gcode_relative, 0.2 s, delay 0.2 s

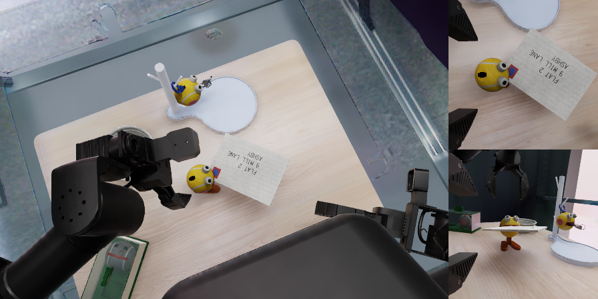R 126 -205 138, 57 79 -21, -5 -23 -97, 80. L 303 41 162, -6 -30 -95, -98 21 -1, 92. Camera 146 8 904, 23 -10 -97, -38 -92 0

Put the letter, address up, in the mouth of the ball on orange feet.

T1 G91 G1 X0.5 Y0.1 Z0.5 A0.0 B0.0 C0.0 S80.4
